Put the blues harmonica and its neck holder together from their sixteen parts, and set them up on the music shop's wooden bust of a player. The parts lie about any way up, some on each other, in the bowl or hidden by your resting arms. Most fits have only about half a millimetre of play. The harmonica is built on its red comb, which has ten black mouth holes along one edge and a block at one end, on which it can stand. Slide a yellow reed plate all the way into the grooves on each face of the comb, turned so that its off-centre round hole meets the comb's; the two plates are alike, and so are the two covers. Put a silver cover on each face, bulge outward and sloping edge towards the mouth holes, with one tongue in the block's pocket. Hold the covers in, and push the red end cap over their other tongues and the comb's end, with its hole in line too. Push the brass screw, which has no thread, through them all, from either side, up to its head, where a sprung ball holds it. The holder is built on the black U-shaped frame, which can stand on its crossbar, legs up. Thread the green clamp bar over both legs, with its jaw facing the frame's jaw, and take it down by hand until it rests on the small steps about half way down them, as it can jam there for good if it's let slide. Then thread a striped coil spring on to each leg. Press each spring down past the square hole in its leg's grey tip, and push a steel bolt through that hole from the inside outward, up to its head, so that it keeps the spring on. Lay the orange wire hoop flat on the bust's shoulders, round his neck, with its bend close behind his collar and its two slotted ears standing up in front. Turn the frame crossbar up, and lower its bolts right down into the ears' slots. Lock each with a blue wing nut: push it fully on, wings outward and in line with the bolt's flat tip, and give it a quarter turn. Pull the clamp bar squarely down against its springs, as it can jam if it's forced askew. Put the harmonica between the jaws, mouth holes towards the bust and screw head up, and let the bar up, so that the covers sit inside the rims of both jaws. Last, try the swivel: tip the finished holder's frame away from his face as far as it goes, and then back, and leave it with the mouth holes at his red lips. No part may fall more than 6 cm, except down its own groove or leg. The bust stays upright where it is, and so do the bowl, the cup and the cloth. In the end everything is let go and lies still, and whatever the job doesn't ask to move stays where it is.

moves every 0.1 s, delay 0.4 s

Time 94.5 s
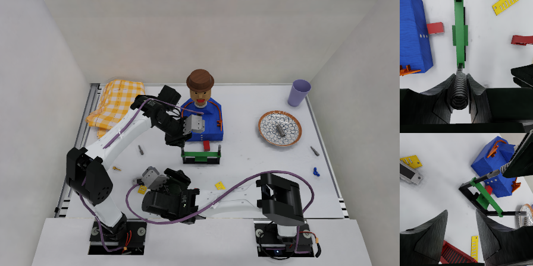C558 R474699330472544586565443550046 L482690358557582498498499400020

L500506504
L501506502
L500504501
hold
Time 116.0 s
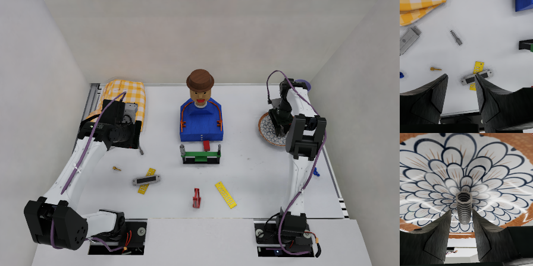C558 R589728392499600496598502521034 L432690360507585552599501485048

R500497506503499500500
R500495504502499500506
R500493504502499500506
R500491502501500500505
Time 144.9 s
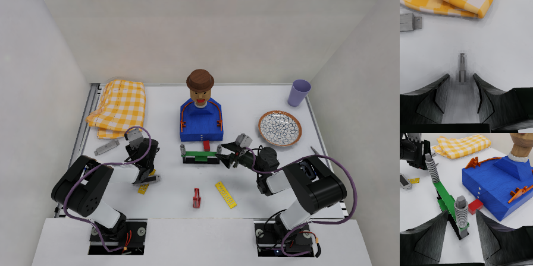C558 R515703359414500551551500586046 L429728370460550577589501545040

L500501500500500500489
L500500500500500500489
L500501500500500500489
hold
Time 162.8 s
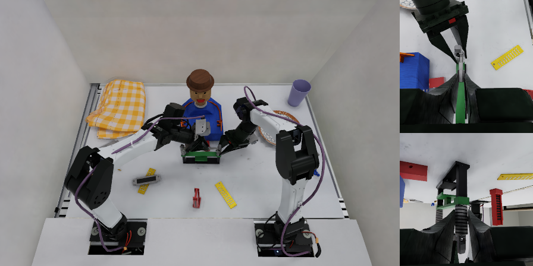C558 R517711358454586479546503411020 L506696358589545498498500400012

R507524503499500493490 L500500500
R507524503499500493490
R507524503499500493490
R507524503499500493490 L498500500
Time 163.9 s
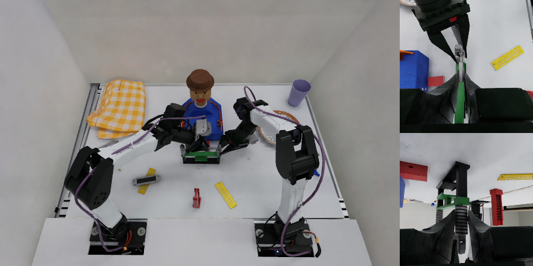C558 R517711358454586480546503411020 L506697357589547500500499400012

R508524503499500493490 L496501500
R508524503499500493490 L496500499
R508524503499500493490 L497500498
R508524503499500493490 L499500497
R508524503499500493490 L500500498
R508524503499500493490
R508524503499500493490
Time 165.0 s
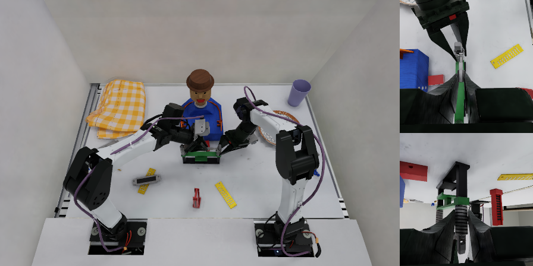C558 R517711358454586480546503411020 L504697357589546499499499400012

R508524503499500493490 L500496505
R508524503499500493490 L500496505
R508524503499500493490 L501495506
R508524503499500493490 L502494506
R508524503499500493490 L503493506
R508524503499500493490 L503493506
R508524503499500493490 L503493506
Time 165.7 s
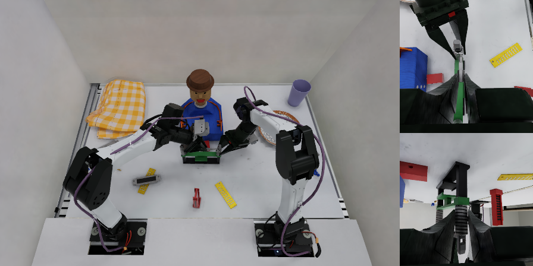C558 R517711358454586480546503411020 L504697357588547498499498400012

R508524503499500493490 L503494506
R508524503499500493490 L503496505
R508524503499500493490 L502500503
R508524503499500493490 L501502501
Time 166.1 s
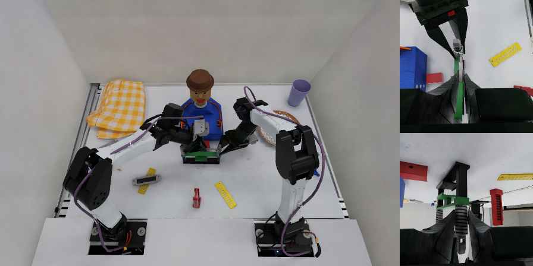C558 R517711358454586480546503411020 L504697357588547498499498400012

R508524503499500493490 L500504500
R508524503499500493490 L500504500
R508524503499500493490 L500504500
R508524503499500493490 L500504500
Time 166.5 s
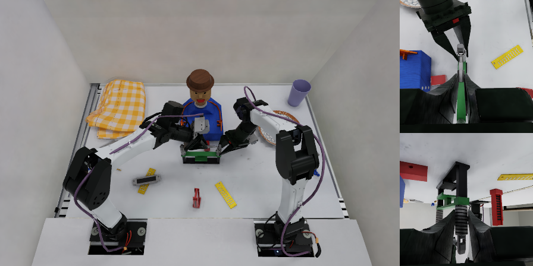C558 R517711358454586480546503411020 L504695358589546499499500400012

R508524503499500493490 L500502500
R508524503499500493490
R508524503499500493490
R508524503499500493490
R508524503499500493490 L501500499
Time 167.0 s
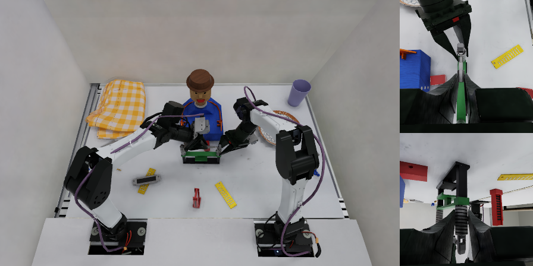C558 R517711358454586480546503411020 L504695358589546499499499400012

R508524503499500493490 L503500498
R508524503499500493490 L504500499
R508524503499500493490 L504500499
R508524503499500493490 L505500500
R508524503499500493490 L506500500
R508524503499500493490 L509500500
R508524503499500493490 L512499500
R508524503499500493490 L512498500
R508524503499500493490 L513497502
R507524503499500493490 L514496503
R508524503499500493490 L515496503
R507524503499500493490 L500500500500500500490
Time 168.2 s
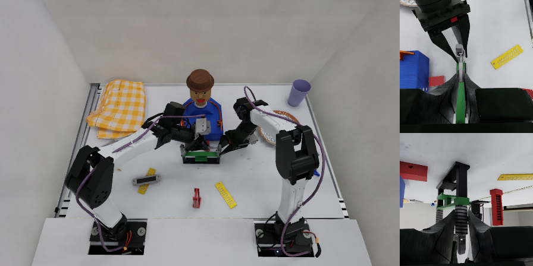C558 R517711358454586480546503411020 L505696358588547498498499400012

R507524503499500493490 L500500500
R507524503499500493490
R507524503499500493490 L502500498
R507524503499500493490 L502500498
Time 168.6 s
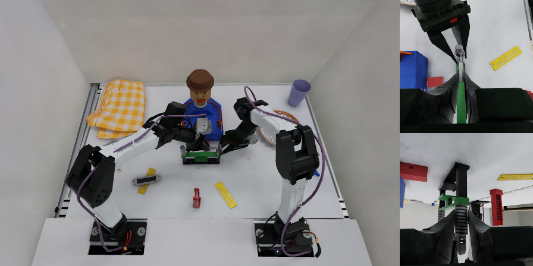C558 R517711358454586480546503411020 L506697358588547498499497400012

R507524503499500493490 L501500499
R507524503499500493490 L498500500
R507524503499500493490 L495500500
R507524503499500493490 L493500500500500500490
R507524503499500493490 L494500499
R507524503499500493490 L495500498
R508524503499500493490 L496500497
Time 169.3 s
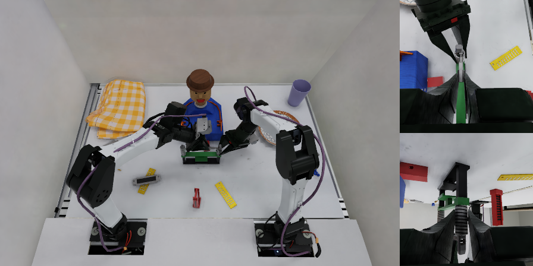C558 R517711358454586480546503411020 L506697358588547498499497400012

R508524503499500493490 L496500497
R508524503499500493490 L496500497
R508524503499500493490 L496500498
R508524503499500493490 L496500498
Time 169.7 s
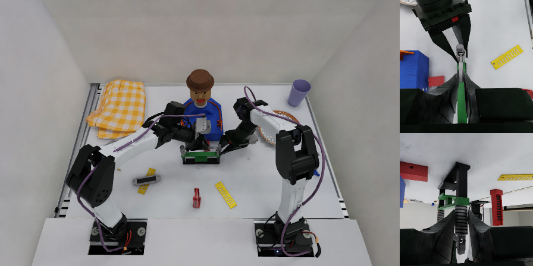C558 R517711358454586480546504411020 L505697358588547498499498400012

R508524503499500493490 L497500497
R508524503499500493490 L498501496
R508524503499500493490 L498500496
R508524503499500493490 L499499497
R508524503499500493490 L500498498
R508524503499500493490 L500497499
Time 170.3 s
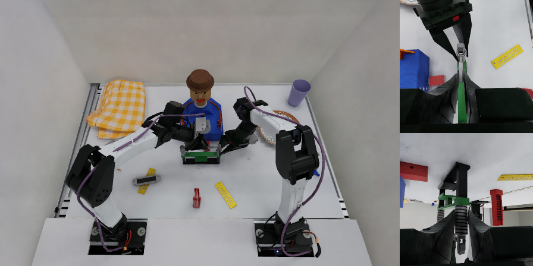C558 R517711358454586480546504411020 L505697359588547498499497400012

R508524503499500493490
R508524503499500493490
R508524503499500493490
R508524503499500493490
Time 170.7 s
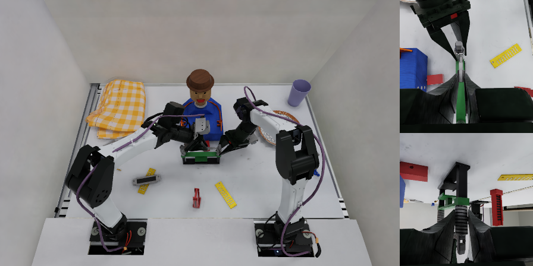C558 R517711358454586480546504411020 L504697358588547497499496400012

R508524503499500493490
R508523503499500493490 L501499501
R508524503499500493490 L501496502
R508524503499500493490 L501496503
R508524503499500492490 L501496503
R508524503499500493490 L502495504
R508523503499500493490 L502495504
R508523503499500493490 L502494505
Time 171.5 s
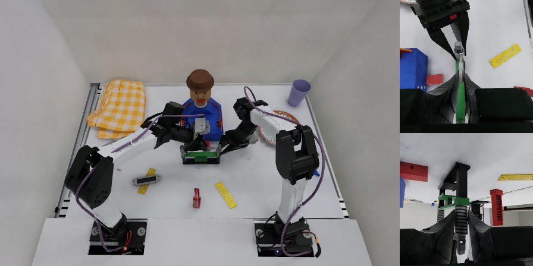C558 R517711358454586480546504411020 L504697358588547497499496400012

R508524503499500493490 L502495505
R508523503499500493490 L502494505
R508524503499500493490 L502494505
R508524503499500493490 L502495505
R508523503499500493490 L501498503
R508524503499500493490
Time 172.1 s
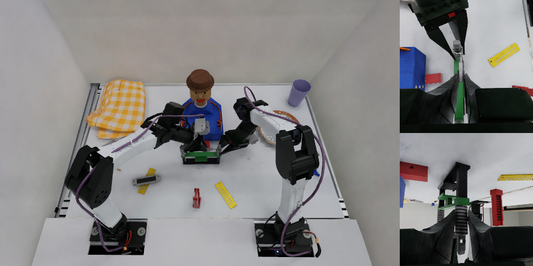C558 R517712358454586480546504411020 L504697357588548497499495400012

R508524503499500493490 L500503501
R508524503499500493490 L500502501
R508523503499500493490 L500502501
R508524503499500493490 L500502500
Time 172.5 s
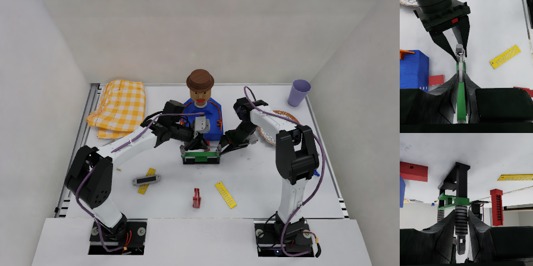C558 R517712358454586480546504411020 L504695358588547497498497400012

R508523503499500493490 L500502500
R508523503499500493490 L500502500
R508523503499500493490 L500502500
R508523503499500493490 L500502500
R508523503499500493490 L500502500
R508524503499500493490 L500502500
R508523503499500493490 L500502500
R508523503499500493490
R508523503499500493490
R508523503499500493490
R508523503499500493490
R508523503499500493490 L502501500
R508523503499500493490 L503501499
R508523503499500493490 L504501499
R508523503499500493490 L505500499
R508523503499500493490 L505499500
R508523503499500493490 L506499501
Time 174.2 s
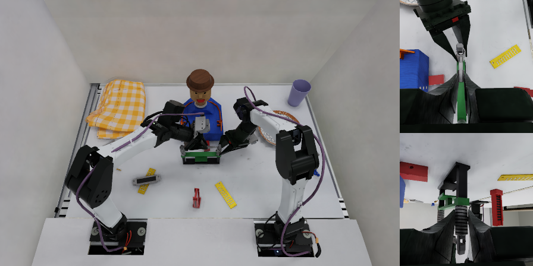C558 R517712358454586480546504411020 L504695358588547497499497400012

R508523503499500493490 L509498501
R508523503499500493490 L512497501
R508523503499500493490 L513496501
R508523503499500493490 L514496502
R507523503499500493490 L515496502
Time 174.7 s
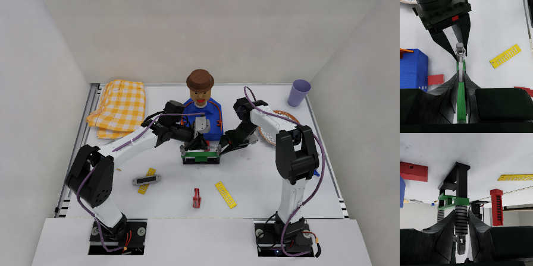C558 R517712358454586480546504411020 L504696358588547497499496400012

R507524503499500493490 L500500500500500500490
R507523503499500493490
R507523503499500493490
R507523503499500493490 L501500498
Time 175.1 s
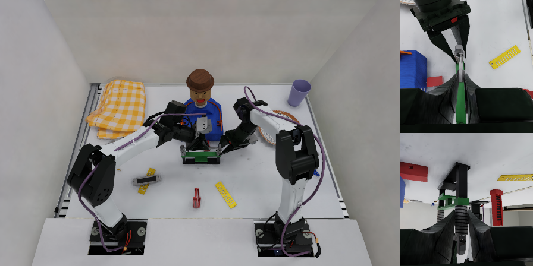C558 R517712358454586480546503411020 L506696358588547496498495400012

R507523503499500493490 L499500498
R507523503499500493490 L495500499500500500490
R507523503499500493490 L492500500
R507523503499500493490 L493500499
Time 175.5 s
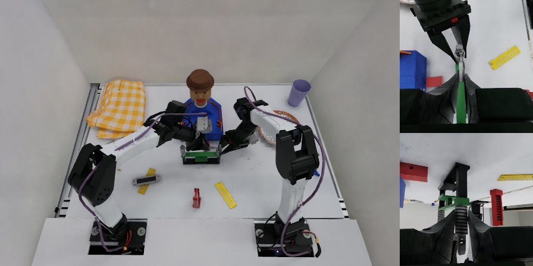C558 R517712358454586480546503411020 L506697358588548496498494400012

R508523503499500493490 L495499498
R508523503499500492490 L496500497
R508523503499500493490 L497500496
R508523503499500493490 L497500496
R508523503499500492490 L497500496
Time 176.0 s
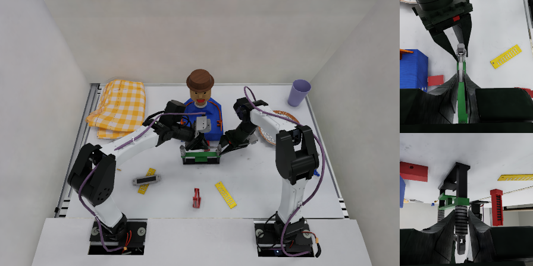C558 R517712358454586480546504411020 L505697359588547496498495400012

R508523503499500493490 L497500496
R508523503499500493490 L497500497
R508523503499500493490 L497500497
R508524503499500493490 L498500497
R508523503499500493490 L498499497
R508523503499500493490 L499497499
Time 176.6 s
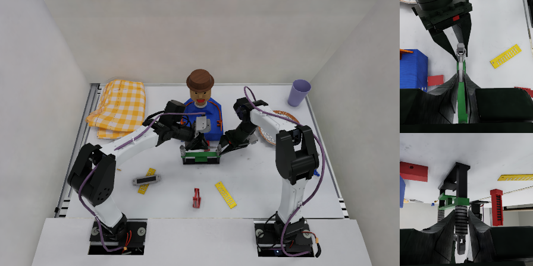C558 R517712358454586480546504411020 L505697359588547496498495400012

R508523503499500492490 L500497500
R508523503499500492490 L500498500
R508523503499500493490
R508523503499500493490
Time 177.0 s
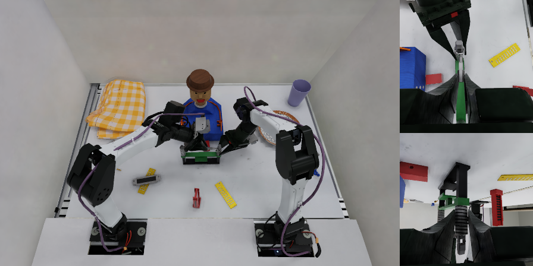C558 R517712358454586480546504411020 L504697358588548496498494400012

R508523503499500493490 L500496500504498500490
R508523503499500492490 L500492499507497500490
R508523503499500492490 L500492500507497500490
R508523503499500493490 L502493505507497500490
R508523503499500493490 L504498507505497500490
R508523503499500492490 L504503507503497501490
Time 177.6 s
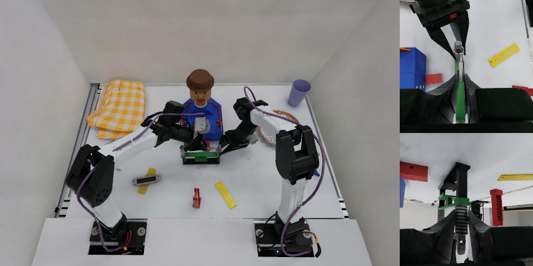C558 R517712358454586480546504411020 L504697357588548496498494400012

R508523503499500493490 L503504506503497501490
R508523503499500493490 L504504505503498501490
R508523503499500493490 L503504504502498501490
R508523503499500492490 L502502503
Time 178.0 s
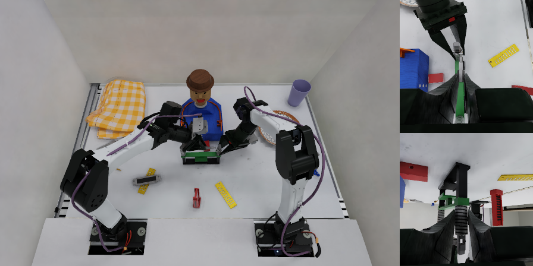C558 R517712358454586480546504411020 L503694357589546498499498400012

R508523503499500492490 L501502503
R508523503499500493490 L500502502
R508523503499500493490 L500502500
R508523503499500493490 L500502500
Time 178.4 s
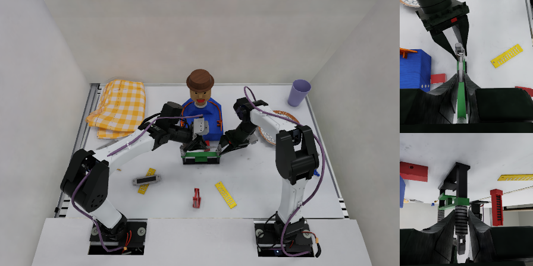C558 R517712358454586480546504411020 L504694358588547501500501400012

R508523503499500493490 L500502500
R508523503499500493490 L500502500
R508523503499500493490 L500502500
R508523503499500492490 L500502500
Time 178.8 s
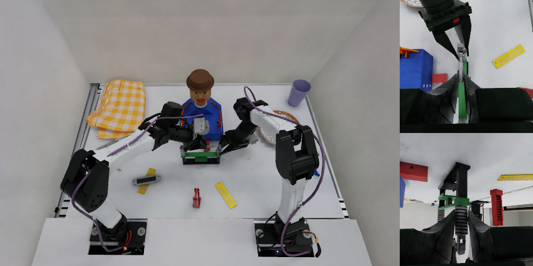C558 R517712358454586480546504411020 L504694358588547502501502400012

R508523503499500492490 L500502500
R508523503499500493490 L500502500
R508523503499500493490
R508523503499500493490
R508523503499500493490
R508523503499500493490
R508523503499500493490
R508523503499500493490 L502499499
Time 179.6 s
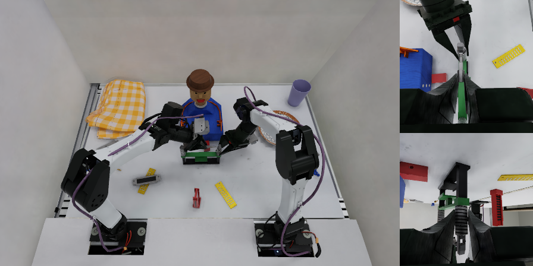C558 R517712358454586480546504411020 L504695358588547502501501400012

R508523503499500492490 L503499499
R508523503499500492490 L505499499
R508523503499500493490 L506499500
R508523503499500493490 L509498500
R508523503499500493490 L511496501
R508523503499500493490 L511494502
R508523503499500492490 L512492504
R508523503499500493490 L513490507504499499490
R508523503499500493490 L513489508504499499490
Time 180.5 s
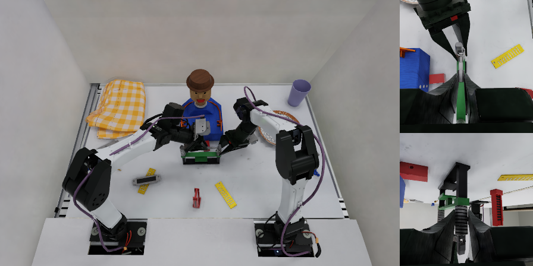C558 R517712358454586480546504411020 L504696357588548500501499400012

R508523503499500493490 L514488509504498498490
R508523503499500493490 L514489508504498498490
R508523503499500493490 L513489508504498498490
R508523503499500493490 L514489508504499498490
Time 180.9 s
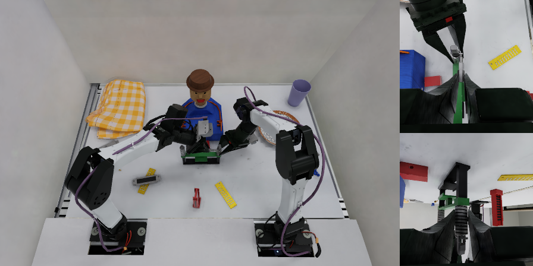C558 R517712358454586480546504411020 L507697356587549498500497400012

R508523503499500493490 L515488509505499498490
R508523503499500492490 L514488509505498498490
R508523503499500492490 L511488509505498498490
R508523503499500493490 L508488508504498498490
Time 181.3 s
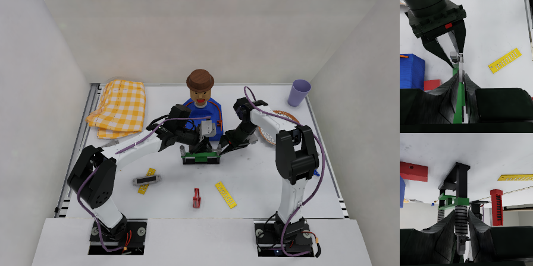C558 R517712358454586480546504411020 L509697356587549498500497400012

R508523503499500493490 L506488509504498498490
R508523503499500493490 L506488509504499499490
R508523503499500493490 L506488509505499499490
R508523503499500493490 L505490508504499499490
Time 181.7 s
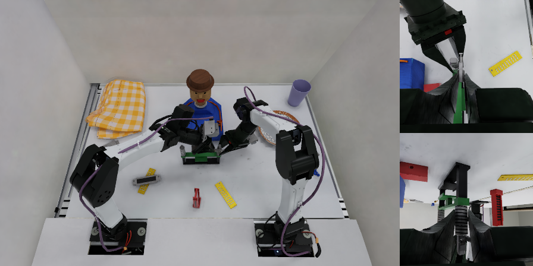C558 R517712358454586480546504411020 L511697356587548498500497400012

R508523503499500492490 L500500500500500500490
R508523503499500492490 L500500500
R508523503499500492490
R508523503499500493490
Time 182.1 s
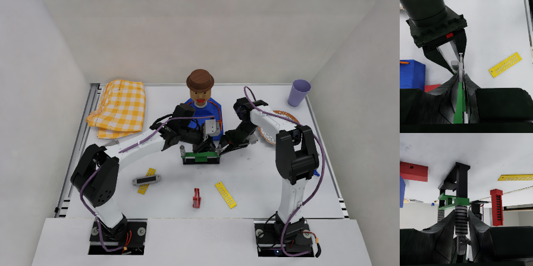C558 R517712358454586480546504411020 L512696356587548498500497400012

R508523503499500493490 L497500499502499499490
R508523503499500492490 L494500497505498499490
R508523503499500492490 L489501498505498499490
R508523503499500492490 L484501498504497499490
R508523503499500493490 L479501498503498500490
R508523503499500493490 L477501496
R508523503499500492490 L475501497
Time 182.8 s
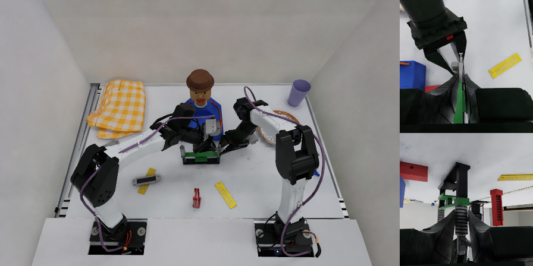C558 R517712358454586480546504411020 L512696356588548499500498400012

R508523503499500492490 L475501497
R508523503499500492490 L478502497
R508523503499500492490 L479503500
R508523503499500493490 L480504502
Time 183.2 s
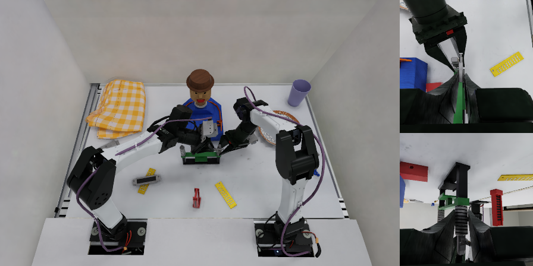C558 R517712358454586480546504411020 L510696356588547501501500400012

R508523503499500493490 L482504502
R508523503499500492490 L483504504
R508523503499500492490 L485504506502498502490
R508523503499500492490 L487504507502498502490
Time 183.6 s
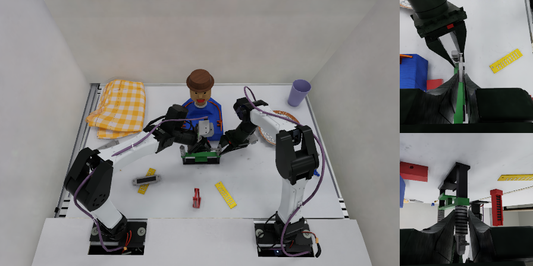C558 R517712358454586480546504411020 L507696356589546500500500400012

R508523503499500493490 L488504507502498502490
R508523503499500492490 L488504507502497502490
R508523503499500492490 L488504507502497502490
R508523503499500492490 L488504507502497502490
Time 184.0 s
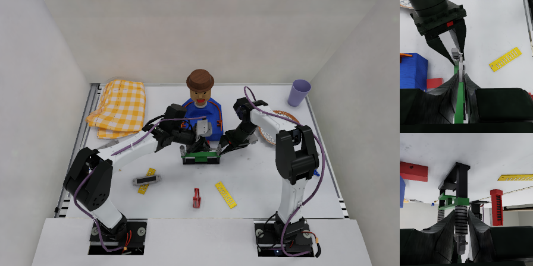C558 R517712358454586480546504411020 L506696356589546499499499400012

R508523503499500493490 L488504507502497502490
R508523503499500493490 L489504507502497502490
R508523503499500492490 L490504506502498502490
R508523503499500492490 L493503504
R508523503499500493490 L500501493
R508523503499500492490 L504501488498503499490
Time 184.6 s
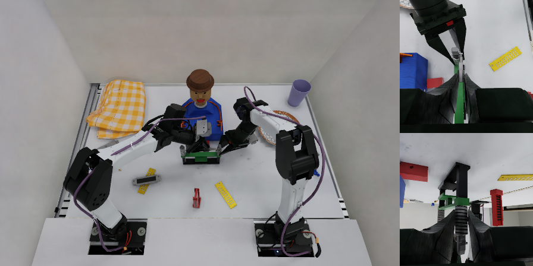C558 R517712358454586480546504411020 L506696357589546499499499400012

R508523503499500492490 L504501488497503499490
R508523503499500493490 L504500488497503499490
R508523503499500492490 L504498491498502498490
R508523503499500492490 L502497494498502498490
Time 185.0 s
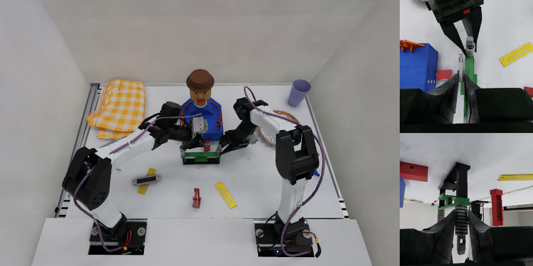C558 R517712358454586480546504411020 L502697362588548506505504400012

R508523503499500493490 L501497495
R508523503499500493490 L501497498
R508523503499500492490 L501498499
R508523503499500492490
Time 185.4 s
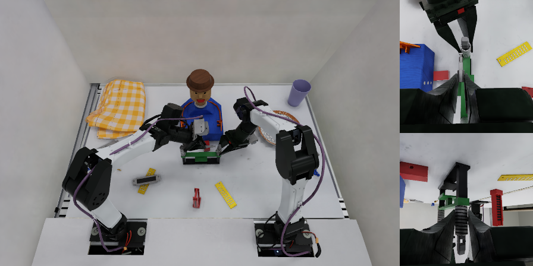C558 R517712358454586480546504411020 L503698360587548504503503400012

R508523503499500493490
R508523503499500492490
R508523503499500493490
R508523503499500492490
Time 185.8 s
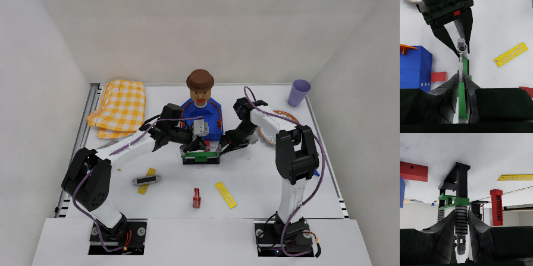C558 R517712358454586480546504411020 L503697359588547502502502400012

R508523503499500492490
R508523503499500493490
R508523503499500493490 L502500501
R508523503499500492490 L505500500501502500490
R508523503499500492490 L506500500
R508523503499500493490 L507500500
R508523503499500493490 L507500500501503500490
R508523503499500492490 L508500501501503500490
R508523503499500492490 L507500502
R508523503499500493490 L506501503
R508523503499500493490 L505503502
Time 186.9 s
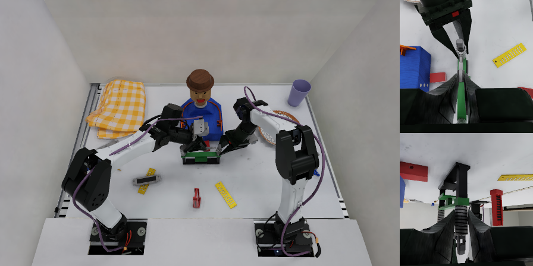C558 R517712358454586480546504411020 L503697358588547502501501400012

R508523503499500492490 L505504502
R508523503499500492490 L505504502
R508523503499500493490 L505504502
R508523503499500493490 L504505501
